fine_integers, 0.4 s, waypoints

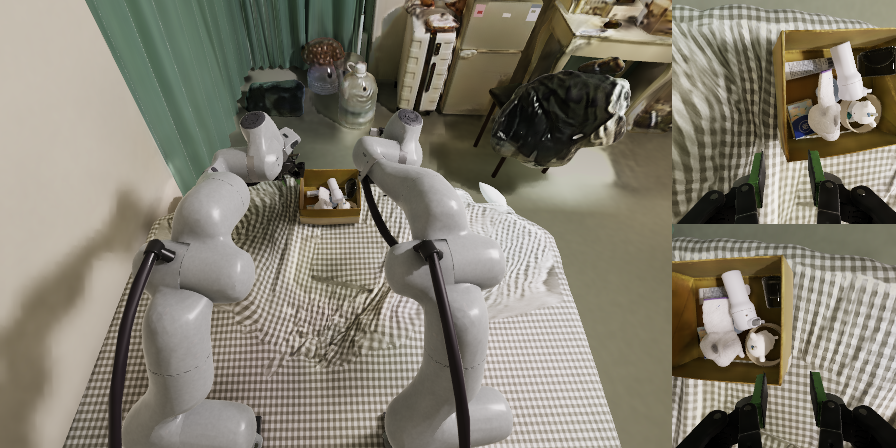R 755 -179 239, 21 20 -96, 4 -98 -19, 41. L 753 95 242, 22 -20 -95, -5 -98 20, 41. Camera -90 -16 1215, 56 -3 -83, -3 -100 1
75499,-17857,23904,-29282,-333,-3250,4123,75264,9505,24184,29210,-366,3344,4143

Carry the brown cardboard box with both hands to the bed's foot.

75486,-17653,24157,-29286,-301,-3280,4165,75074,9694,24229,29331,-399,3355,4089
